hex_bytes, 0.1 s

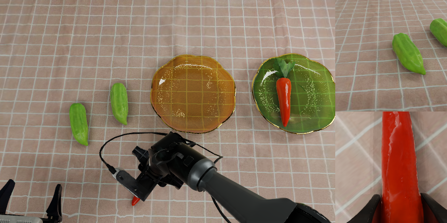R -47 725 65, -17 98 -9, -79 -8 60, 31. L -311 620 23, 8 35 93, 99 4 -10, 101. Camera 745, -1 95 32, 100 2 0

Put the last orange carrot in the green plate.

7DB7E37807F0801843FFF800800800800800800000
